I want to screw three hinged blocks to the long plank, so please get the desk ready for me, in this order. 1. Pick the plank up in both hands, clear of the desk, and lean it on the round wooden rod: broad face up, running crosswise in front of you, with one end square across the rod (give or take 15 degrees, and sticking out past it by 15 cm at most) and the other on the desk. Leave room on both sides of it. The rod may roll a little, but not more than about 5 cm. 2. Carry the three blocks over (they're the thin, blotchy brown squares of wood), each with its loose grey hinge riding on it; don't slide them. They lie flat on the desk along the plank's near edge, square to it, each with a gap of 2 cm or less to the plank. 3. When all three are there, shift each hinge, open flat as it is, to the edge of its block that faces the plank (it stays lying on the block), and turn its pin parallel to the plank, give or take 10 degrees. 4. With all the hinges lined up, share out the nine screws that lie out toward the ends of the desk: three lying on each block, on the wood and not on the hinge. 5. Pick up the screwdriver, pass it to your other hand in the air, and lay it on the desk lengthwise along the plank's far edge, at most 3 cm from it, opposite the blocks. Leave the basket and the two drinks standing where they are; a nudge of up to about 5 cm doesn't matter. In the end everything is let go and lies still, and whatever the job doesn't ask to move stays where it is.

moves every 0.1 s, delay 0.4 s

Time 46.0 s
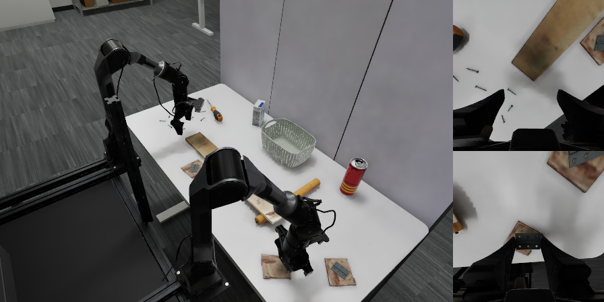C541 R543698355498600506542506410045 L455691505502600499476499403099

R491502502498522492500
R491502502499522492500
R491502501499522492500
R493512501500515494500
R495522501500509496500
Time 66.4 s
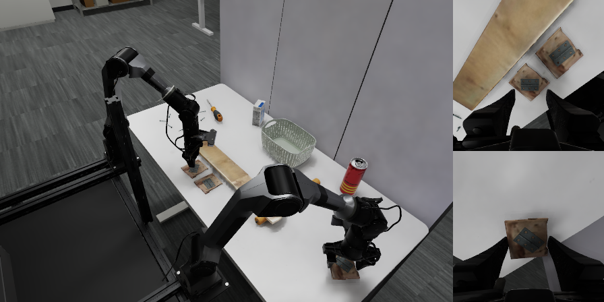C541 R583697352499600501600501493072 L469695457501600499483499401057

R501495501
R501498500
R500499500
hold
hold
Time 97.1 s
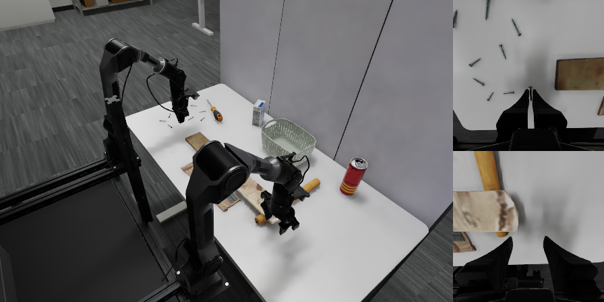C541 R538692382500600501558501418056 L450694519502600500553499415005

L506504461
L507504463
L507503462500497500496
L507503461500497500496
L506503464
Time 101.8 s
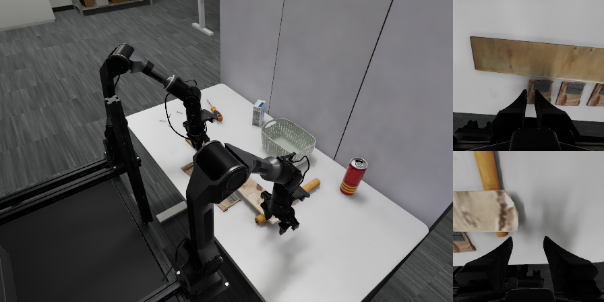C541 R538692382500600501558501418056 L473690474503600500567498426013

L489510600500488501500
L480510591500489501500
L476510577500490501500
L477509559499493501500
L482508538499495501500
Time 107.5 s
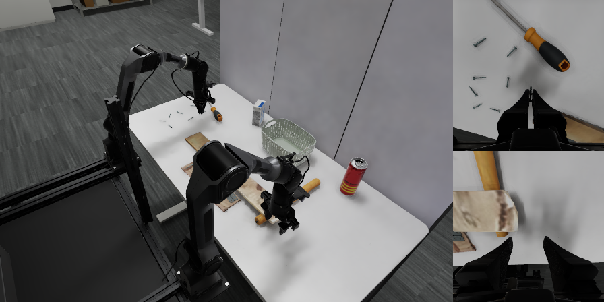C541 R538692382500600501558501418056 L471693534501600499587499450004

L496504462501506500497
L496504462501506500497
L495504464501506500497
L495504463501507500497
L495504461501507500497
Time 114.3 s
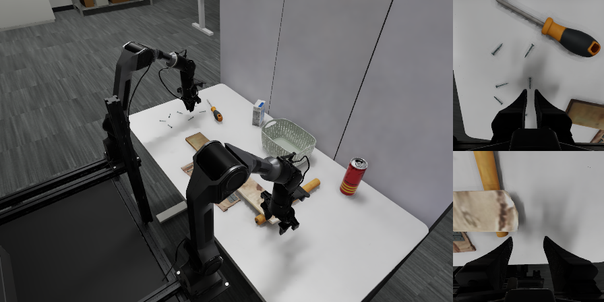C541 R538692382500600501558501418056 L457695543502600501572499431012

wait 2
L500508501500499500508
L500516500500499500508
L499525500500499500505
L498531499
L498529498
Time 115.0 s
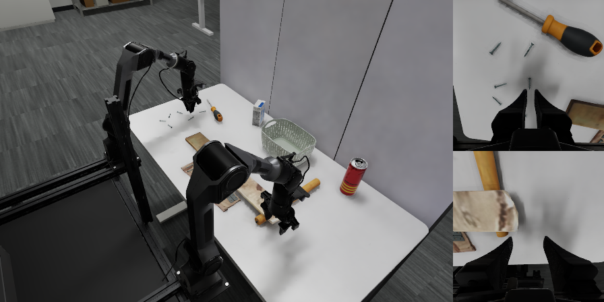C541 R538692382500600501558501418056 L457696543502600500572499431014

L498523497
L498518498
L498516498
L498510497
L498506497
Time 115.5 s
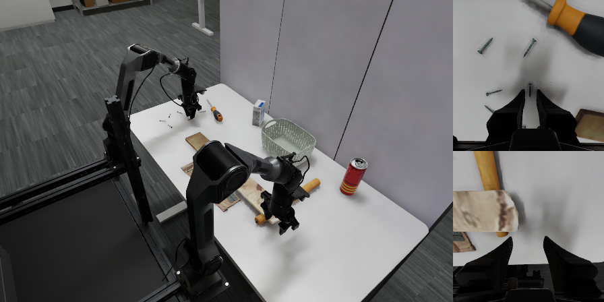C541 R538692382500600501558501418056 L457705543501600499573498431020

L498506497500500500480
L498506497500500500480
L498506496500500501492
L498506496500500501495
L498502495500500501495
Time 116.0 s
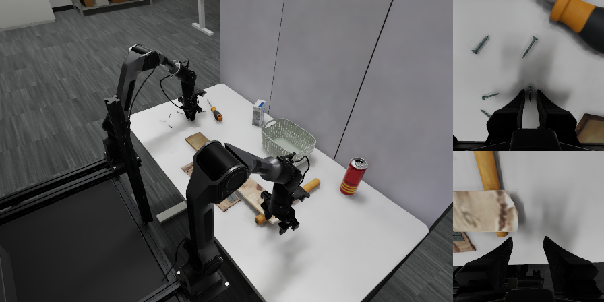C541 R538692382500600501558501418056 L457707543502600500573499431014

L497497496500500501495
L498484495
L498472494
L499461494
L501455495
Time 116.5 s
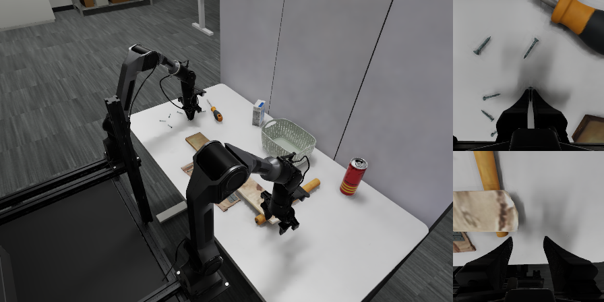C541 R538692382500600501558501418056 L457707544502600501573499432005

L503466499
L503478501
L502487501
L502490501
L502490502
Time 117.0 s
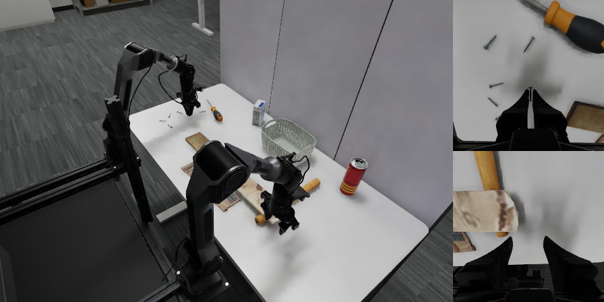C541 R538692382500600501558501418056 L456699541501600499573498432005

L502490502
L502491502
L501494502
L500497501
hold
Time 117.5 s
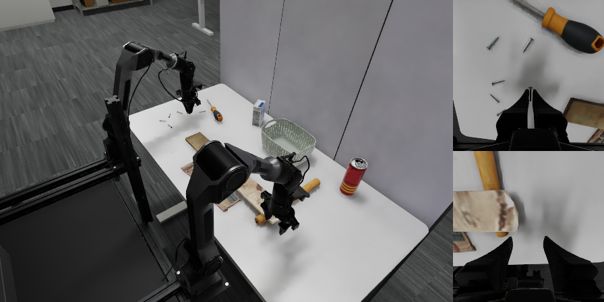C541 R538692382500600501558501418056 L457696541501600499573498432005

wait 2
L501501492
L502501484499501500495
L503502470
L503504460499502500495
L503504463
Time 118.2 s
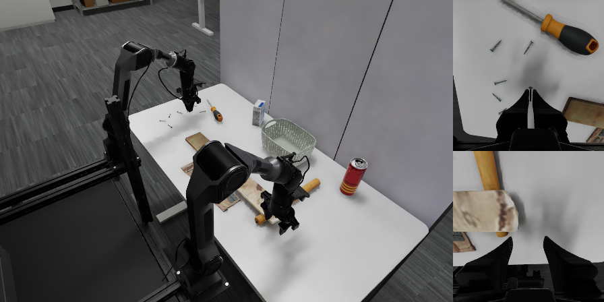C541 R538692382500600501558501418056 L457694542502600500573499432005

L504504463500502500495
L505504461500502500495
L504504463
L504504462500502499495
L503504461500502499495
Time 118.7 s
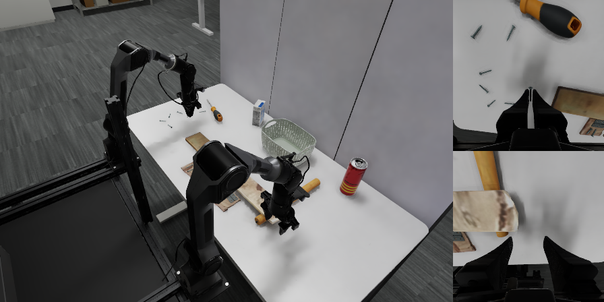C541 R538692382500600501558501418056 L459693529501600499571499430005

L503504463
L503504462500502500495
L504504460
L503504463500502500495
L503504462
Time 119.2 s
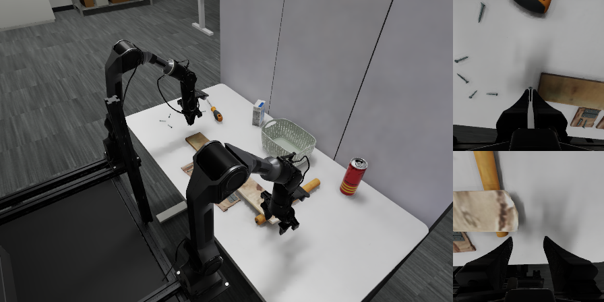C541 R538692382500600501558501418056 L461693513501600499569498427005

L503504461500502500495
L502504464
L502504463500502500495
L503504460
L502504463500502500495
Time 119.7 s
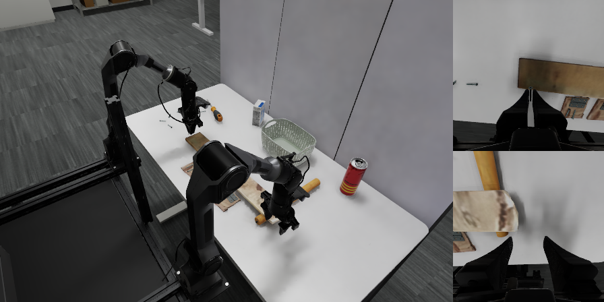C541 R538692382500600501558501418056 L463693497501600499566499425005

L502504462
L502504461499502500495
L502504464
L502504463500502500495
L503504460
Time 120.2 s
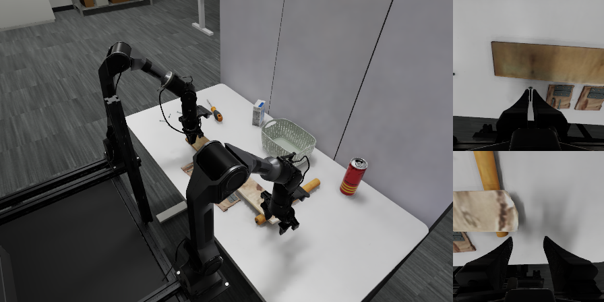C541 R538692382500600501558501418056 L465693481501600499563499423005

L504504463500501500495
L505507463499501500495
L505510461500502500495
L505511466
L504522478
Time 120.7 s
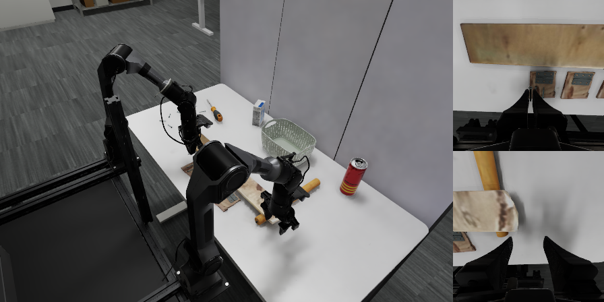C541 R538692382500600501558501418056 L466693465501600499561499420005

L504533490
L502534497
L497530500
L495523501
L495520501
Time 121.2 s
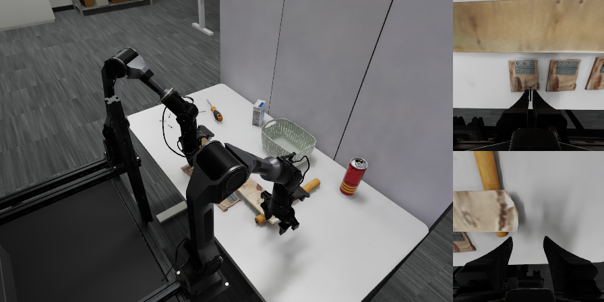C541 R538692382500600501558501418056 L468696452502600499559499419005

L495514501
L495509501
L495506502500500502514
L495506502500501502507
L495502502
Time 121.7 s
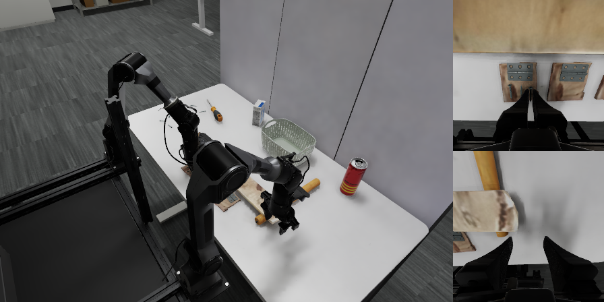C541 R538692382500600501558501418056 L469704452503600499559498419005

L495498502
L496486501
L497474501
L499467501
L499464500
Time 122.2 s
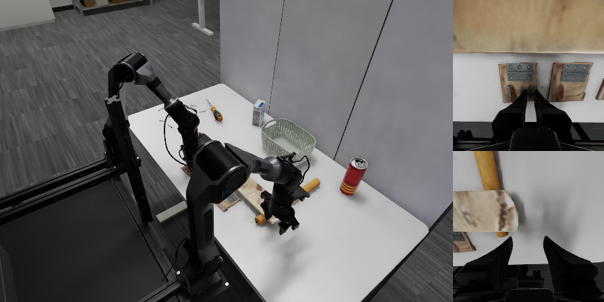C541 R538692382500600501558501418056 L469705452503600499559498419012

L498477499
L497490499
L497499498
L498501498
L499501498
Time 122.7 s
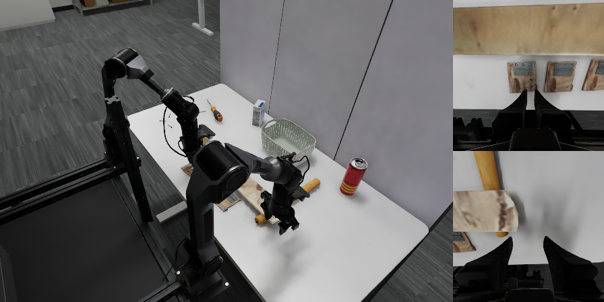C541 R538692382500600501558501418056 L469693452503600500559498419012

L499501498
L499501499
hold
hold
hold
hold
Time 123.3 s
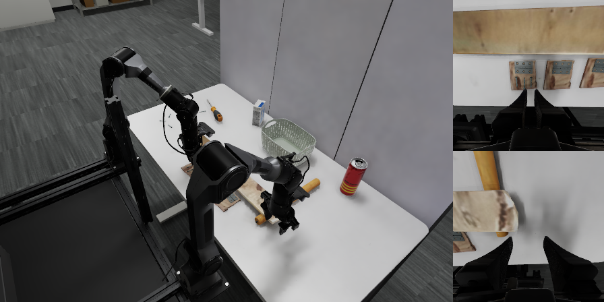C541 R538692382500600501558501418056 L469692452502600500559499419012

L498501504500502500509
L496501508500505500509
L492501519501511500505
L487501527501517500500
L484502533501521500500
L483502535501523500500
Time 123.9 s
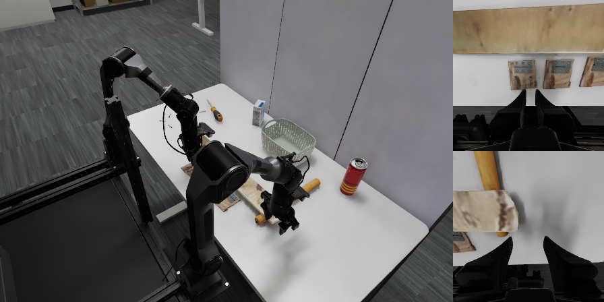C541 R538692382500600501558501418056 L469692452502600499557498418018

L484502536500524500500
L484502535500524499500
L484502535500525499500
L484502535501525499500
L484502534501525499500
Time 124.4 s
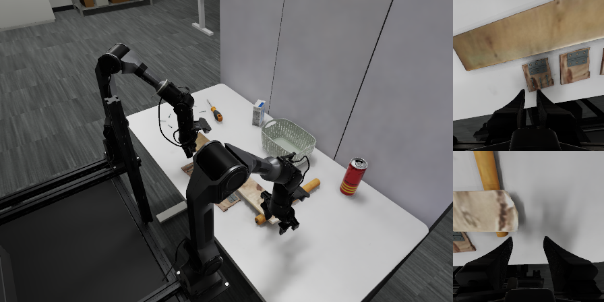C541 R538692382500600501558501418056 L463691463500600500535500406020

L484502534501524499500
L484502535501524499500
L484502535501524499500
L484501535500525499500
L484502534500525499500
